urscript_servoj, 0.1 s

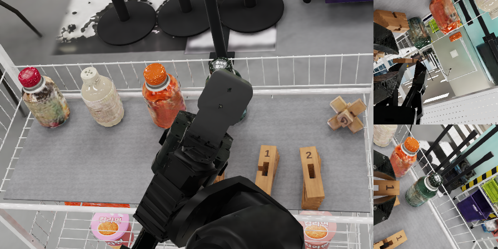R joints -16 -15 34 -104 -74 19 -63, 569 -53 139, 78 7 -62, -27 -86 -44, 24. L joints 5 11 -46 -86 72 -32 -9, 481 -20 126, 93 -35 10, -24 -38 89, 29. Camera 151 -202 733, 56 24 -79, 14 -97 -19
servoj([-0.2801, -0.2597, 0.5900, -1.8198, -1.3002, 0.3320, -1.1001]) # right
rq_move(190) # right
servoj([0.0923, 0.1931, -0.8060, -1.5068, 1.2616, -0.5585, -0.1518]) # left
rq_move(177) # left

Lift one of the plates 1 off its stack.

servoj([-0.2826, -0.2614, 0.5960, -1.8195, -1.3074, 0.3275, -1.1057]) # right
rq_move(255) # right
servoj([0.0917, 0.1936, -0.8060, -1.5068, 1.2622, -0.5580, -0.1508]) # left
rq_move(179) # left
